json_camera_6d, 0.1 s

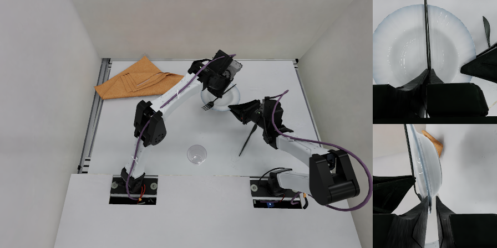R 203 -74 916, -52 -54 66, 18 69 70, 10. L 153 -134 914, 49 3 87, 67 62 -40, 5. Camera 929, -2 -46 -89
{"right": {"position": [0.203, -0.074, 0.916], "rotation": [0.833, -0.488, 0.262, 0.184, 0.689, 0.701], "gripper": 0.010}, "left": {"position": [0.153, -0.134, 0.914], "rotation": [0.551, -0.784, -0.286, 0.674, 0.620, -0.403], "gripper": 0.005}}

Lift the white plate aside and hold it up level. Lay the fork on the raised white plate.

{"right": {"position": [0.205, -0.082, 0.911], "rotation": [0.837, -0.490, 0.243, 0.182, 0.669, 0.720], "gripper": 0.000}, "left": {"position": [0.147, -0.143, 0.913], "rotation": [0.537, -0.782, -0.317, 0.700, 0.623, -0.349], "gripper": 0.000}}
